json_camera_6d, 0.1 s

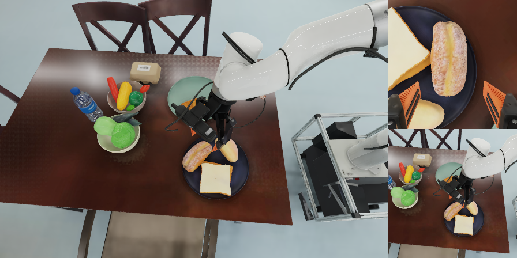R 38 48 772, -20 63 75, -74 -60 31, 96. Camera 797, 0 -45 -89
{"arm": {"position": [0.038, 0.048, 0.772], "rotation": [-0.645, 0.489, -0.587, -0.737, -0.601, 0.310], "gripper": 0.096}}

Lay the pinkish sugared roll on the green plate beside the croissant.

{"arm": {"position": [0.037, 0.054, 0.768], "rotation": [-0.639, 0.488, -0.594, -0.742, -0.594, 0.311], "gripper": 0.097}}
